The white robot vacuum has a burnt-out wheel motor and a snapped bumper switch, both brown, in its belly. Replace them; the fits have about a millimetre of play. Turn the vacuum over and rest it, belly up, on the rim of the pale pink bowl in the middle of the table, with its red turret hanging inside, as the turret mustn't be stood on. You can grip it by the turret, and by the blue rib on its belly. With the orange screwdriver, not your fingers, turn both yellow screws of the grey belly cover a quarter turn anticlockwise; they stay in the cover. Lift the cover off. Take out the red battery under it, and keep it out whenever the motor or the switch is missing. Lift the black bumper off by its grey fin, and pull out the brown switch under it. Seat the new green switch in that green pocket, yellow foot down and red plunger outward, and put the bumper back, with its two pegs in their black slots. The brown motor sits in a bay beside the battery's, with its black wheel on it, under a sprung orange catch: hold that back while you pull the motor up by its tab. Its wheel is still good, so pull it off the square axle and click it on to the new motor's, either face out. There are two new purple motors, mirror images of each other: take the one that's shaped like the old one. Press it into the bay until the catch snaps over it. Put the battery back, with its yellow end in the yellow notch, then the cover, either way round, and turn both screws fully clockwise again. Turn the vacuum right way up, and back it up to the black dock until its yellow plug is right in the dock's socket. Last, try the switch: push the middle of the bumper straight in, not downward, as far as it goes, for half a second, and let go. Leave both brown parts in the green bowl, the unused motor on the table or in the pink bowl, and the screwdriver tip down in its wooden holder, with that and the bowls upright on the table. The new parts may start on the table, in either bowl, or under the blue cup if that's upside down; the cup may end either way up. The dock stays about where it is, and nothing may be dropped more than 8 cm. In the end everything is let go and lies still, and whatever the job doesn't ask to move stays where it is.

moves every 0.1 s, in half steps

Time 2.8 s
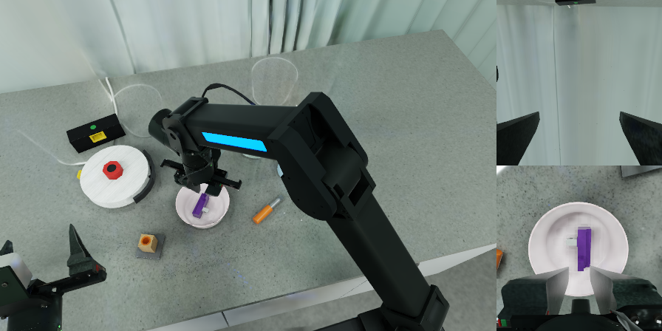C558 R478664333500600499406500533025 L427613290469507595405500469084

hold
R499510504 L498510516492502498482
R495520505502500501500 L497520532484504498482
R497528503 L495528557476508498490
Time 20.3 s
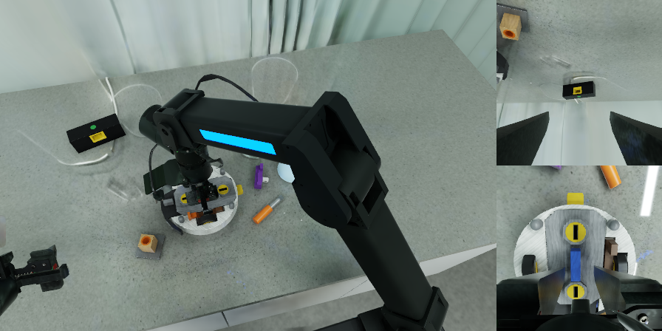C558 R479654329502600498527498404035 L418626288487570570402501482064

R499444502498498506500
R519460499491488512500
R538474496483480516500
R568486496474468526500
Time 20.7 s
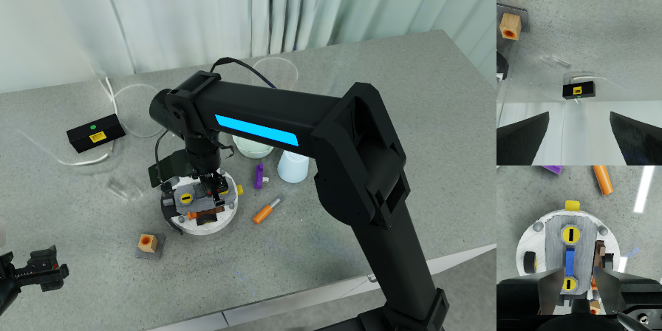C558 R485648328496599491536493407035 L418626288487570570402501482064

R588492497470460533500
R600492498476454543500
R606492498482452551500
R585506498489460549500
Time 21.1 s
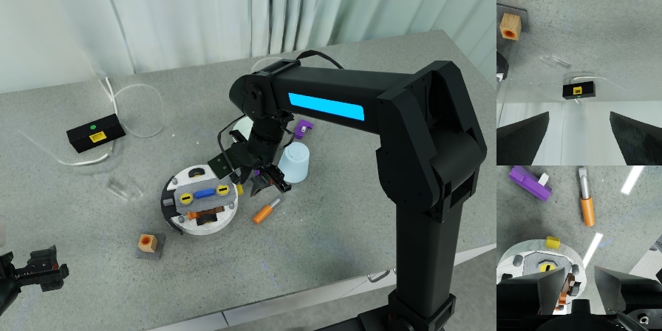C558 R505648329476593472558491419035 L418626288487570570402501482064

R568522502494468544500
R539548500498476531500
R522564504501484521500
R506578502501490513500
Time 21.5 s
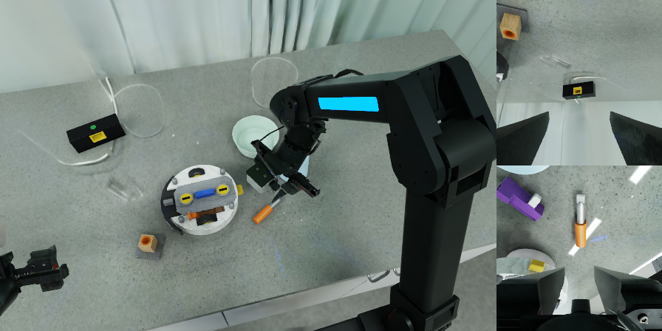C558 R514659329466588466569499428035 L418626288487570570402501482064

R499580502500496506500
R496566499
R497550495497500503500
R497524495
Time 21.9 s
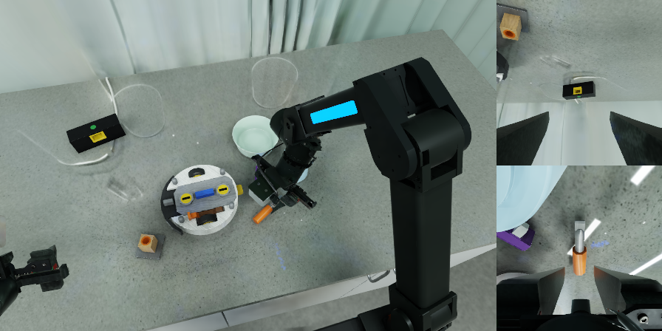C558 R514671329466587465570499429035 L418626288487570570402501482064

R497506495
R497494497
R497494497
R499494498
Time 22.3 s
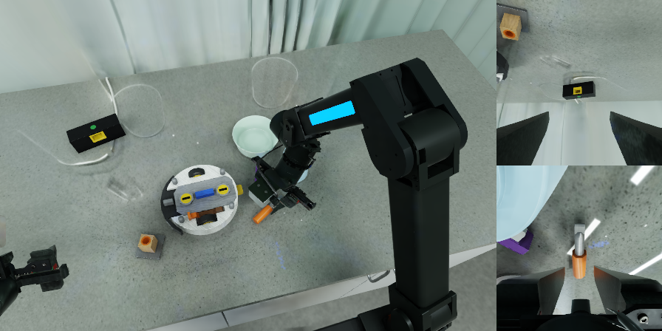C558 R514672329465587465570499429035 L418626288487570570402501482064

R499494496
R499494496
R499496498
hold
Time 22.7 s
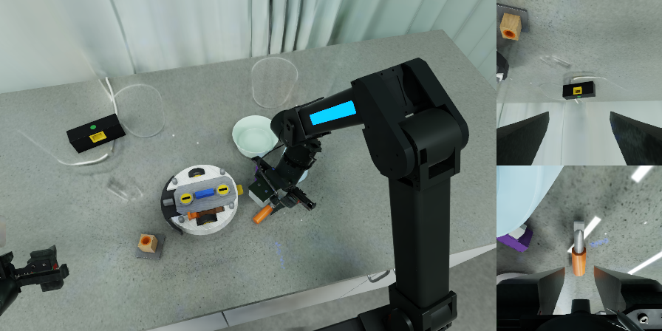C558 R514671328464586465570499428035 L418626288487570570402501482064

hold
hold
hold
R501510504 L517498513502502494475
R500522508504500501500 L535498524502504486475
